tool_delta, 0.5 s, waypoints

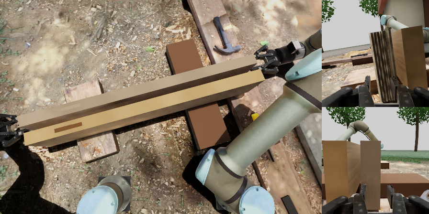R 401 740 377, -96 5 -27, -27 0 96, 38. L -551 739 109, 96 6 27, 26 16 -95, 37. Camera 858, 0 97 24, 100 0 0

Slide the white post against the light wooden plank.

R476531515500486501462 L472471514496487541463
